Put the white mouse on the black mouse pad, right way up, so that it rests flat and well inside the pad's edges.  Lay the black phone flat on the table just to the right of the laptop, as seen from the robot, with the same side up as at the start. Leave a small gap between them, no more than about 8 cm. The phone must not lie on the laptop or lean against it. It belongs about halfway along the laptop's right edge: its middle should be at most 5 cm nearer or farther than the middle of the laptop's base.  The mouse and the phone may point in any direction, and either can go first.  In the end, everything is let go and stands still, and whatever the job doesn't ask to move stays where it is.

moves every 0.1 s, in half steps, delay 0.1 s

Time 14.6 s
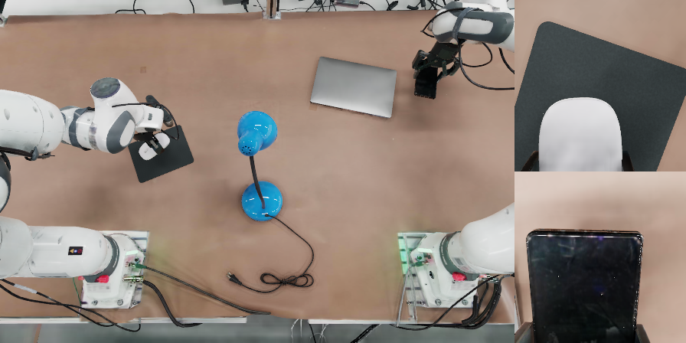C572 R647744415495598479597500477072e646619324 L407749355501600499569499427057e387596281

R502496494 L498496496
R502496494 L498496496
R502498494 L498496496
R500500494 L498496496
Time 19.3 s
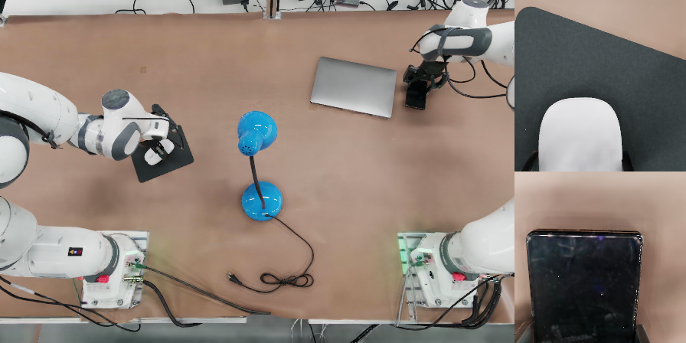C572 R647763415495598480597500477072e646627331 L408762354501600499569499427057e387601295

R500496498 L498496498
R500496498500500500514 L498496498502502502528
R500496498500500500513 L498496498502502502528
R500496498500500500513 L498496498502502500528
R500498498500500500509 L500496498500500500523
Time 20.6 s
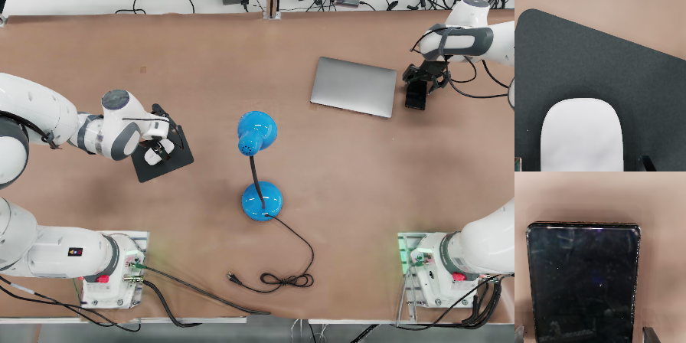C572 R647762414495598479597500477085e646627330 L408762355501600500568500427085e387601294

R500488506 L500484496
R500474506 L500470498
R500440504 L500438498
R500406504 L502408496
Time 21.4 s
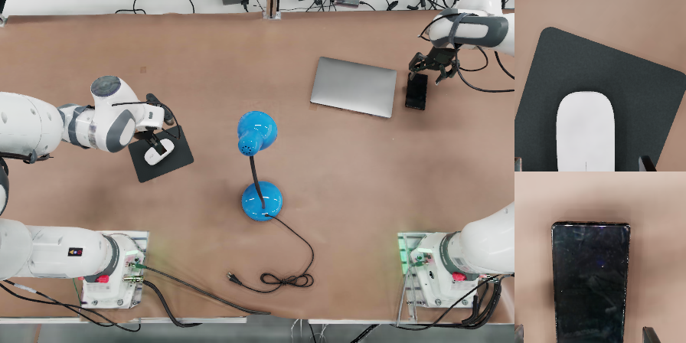C572 R647744416495598481597501478085e646620324 L408743355500600501569500427085e387595275

R501436490 L498438492
R502462492 L500462494
R502482492 L504484496
R502492492 L506498498
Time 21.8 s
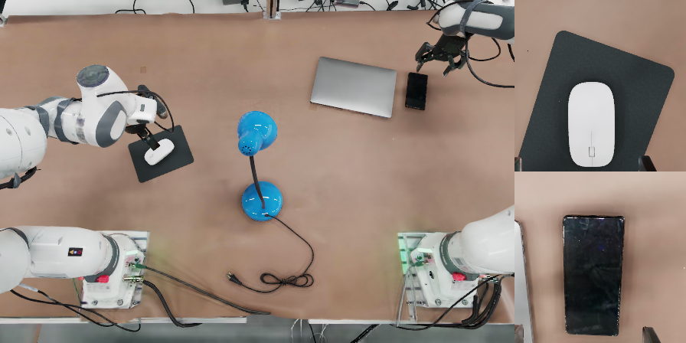C572 R647736415495598481597501478085e645616320 L407734355499600502569502428085e387594264

R502494494 L506502498
R502494494 L506502498
R502494494 L506502500
R502494494 L508502500
R502494496 L506502502
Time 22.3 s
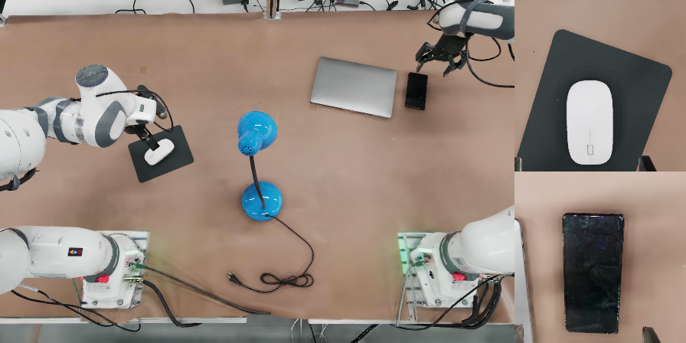C572 R647736415495598480597501478085e645616320 L407734354500600501569501427085e387594264

R502494500 L504500504
R500494502 L500500506
R500494502 L498500508
R500496502 L498500508
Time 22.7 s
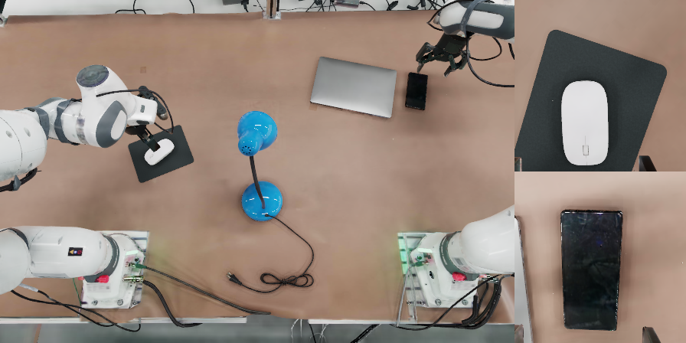C572 R647735414495598480597500478085e645616320 L408734353501600500568500427085e387594263

L500500508
L502502504
L502504502
L502504502
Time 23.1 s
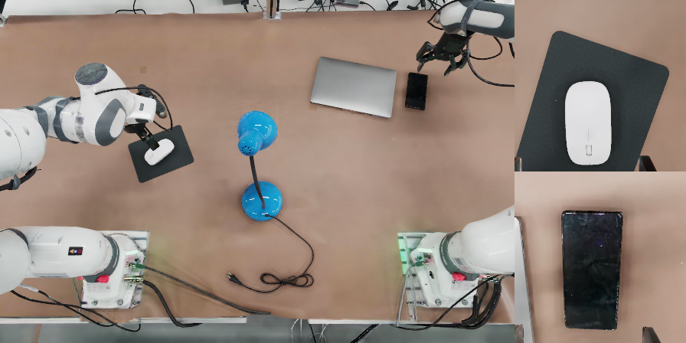C572 R647735415495598480597500478085e645615320 L407734354501600500568500427085e387594264

L502506502
L502504502
L502504502
hold
hold
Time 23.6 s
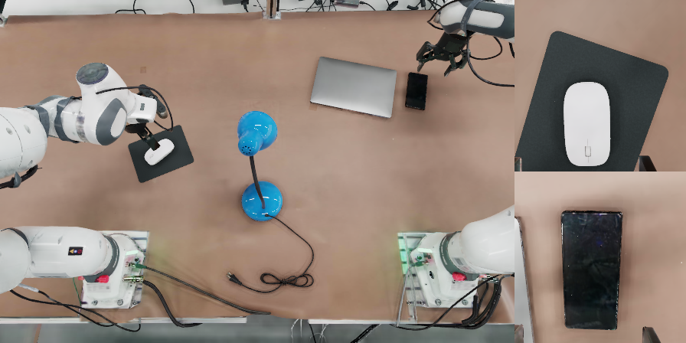C572 R647735415495598480597500477085e645615320 L408734354501600500568499427085e387594265

hold
hold
hold
hold
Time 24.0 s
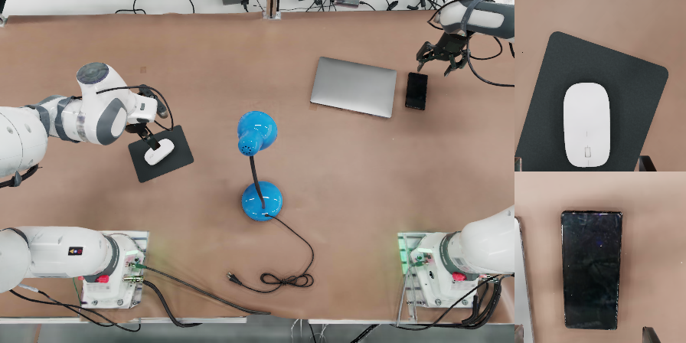C572 R647735415495598480597500477085e645615320 L408734354501600500568499427085e387594265

hold
hold
hold
hold
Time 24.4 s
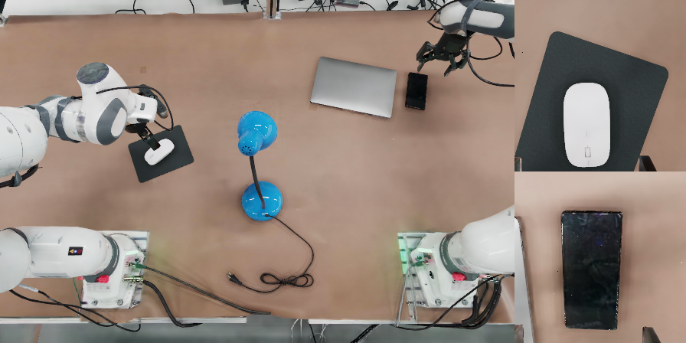C572 R647735415495598480597500477085e645615320 L408734354501600500568499427085e387594265

hold
hold
hold
hold
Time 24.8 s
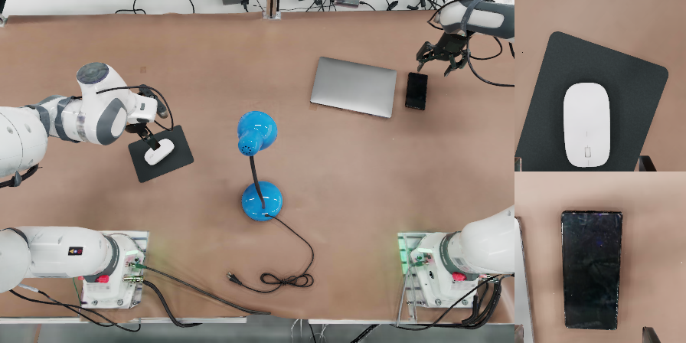C572 R647735415495598480597500477085e645615320 L408734354501600500568499427085e387594265

done
